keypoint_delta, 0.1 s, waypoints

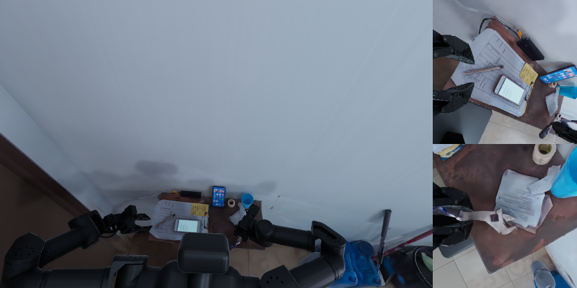R 166 1205 320, 0 100 1, 84 0 -54, 19. L -334 1148 378, 58 77 28, 43 0 -90, 39. Camera 1257, 2 77 64, 100 -3 0

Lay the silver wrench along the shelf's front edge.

R511505491518500493478500503 L500500501502499495499499503
